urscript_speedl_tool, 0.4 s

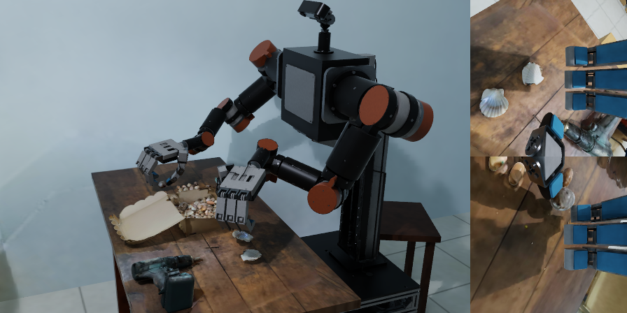R -296 823 1947, -16 99 3, 97 15 19, 14, tips -98 -67 135, -95 -106 132, -59 -103 113, -34 -119 110. L -19 721 1412, 6 99 11, 14 10 -99, 14, tips -99 72 131, -88 97 123, -61 110 119, -34 123 112. Camera 859, 0 34 94, 100 0 0

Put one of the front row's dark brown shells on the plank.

speedl(in_tool([0.002, -0.017, 0.037, 0.00, 0.01, 0.06]), a=5) # right
rq_move(232) # right
set_thumb([0.000, 0.000, 0.000]) # right
set_index([0.000, 0.000, 0.000]) # right
set_middle([0.000, 0.000, 0.000]) # right
set_ring([0.000, 0.000, 0.000]) # right
speedl(in_tool([0.000, 0.000, 0.000, 0.00, 0.00, 0.00]), a=5) # left
rq_move(227) # left
set_thumb([0.000, 0.000, 0.000]) # left
set_index([0.000, 0.000, 0.000]) # left
set_middle([0.000, 0.000, 0.000]) # left
set_ring([0.000, 0.000, 0.000]) # left
